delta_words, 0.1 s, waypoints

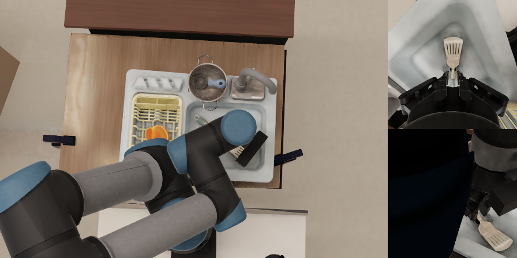R 82 1489 210, -7 99 7, -61 1 -79, 23. Camera 1539, 1 99 15, 100 -1 0

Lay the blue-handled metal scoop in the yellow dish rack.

R up 1 tipaway 0 open 1
